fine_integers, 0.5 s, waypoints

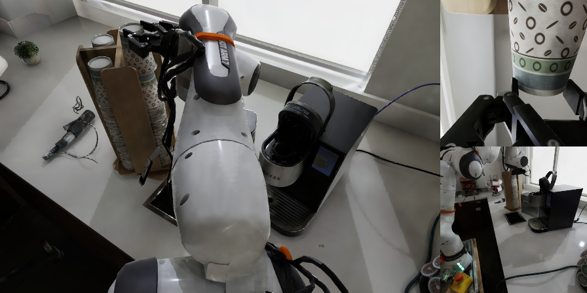R 675 467 536, 18 98 4, -98 18 0, 55. Camera 139 -6 866, 61 27 -75, 41 -91 0
67539,46712,53642,-10486,12614,10952,5466

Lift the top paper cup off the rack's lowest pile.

67410,46567,56662,-10462,12659,10927,5479
